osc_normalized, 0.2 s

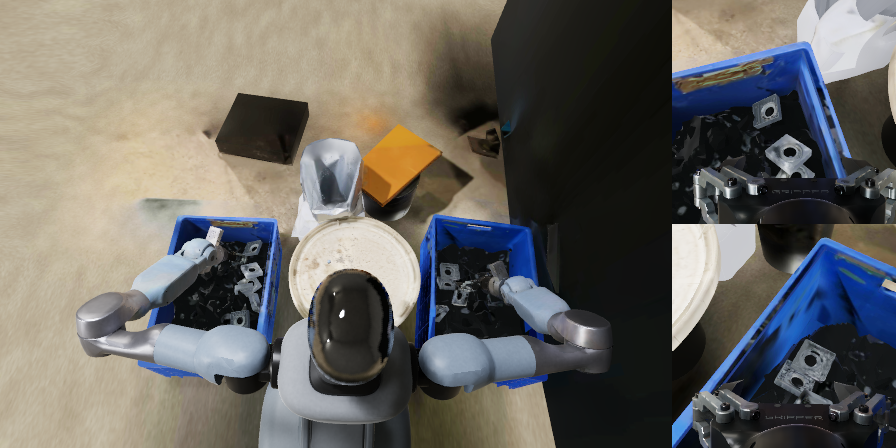R 421 -502 69, 45 21 -86, 42 -91 0, 97. L 462 411 130, 40 -12 -91, -28 -96 1, 103. Camera -129 30 1471, 48 0 -87, 3 -100 2

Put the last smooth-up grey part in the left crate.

done
